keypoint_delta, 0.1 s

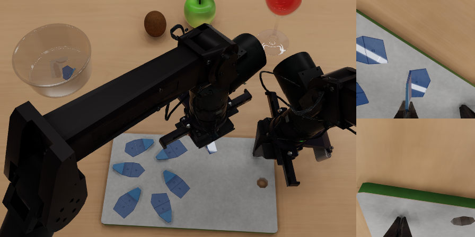R 123 698 305, -37 93 2, 9 6 -99, 0. L 24 655 312, -2 100 -2, 86 2 51, 1. Camera 722, -3 88 48, 100 4 0

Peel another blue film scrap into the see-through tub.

R499511499508502499509502499 L498498502497500497505500501
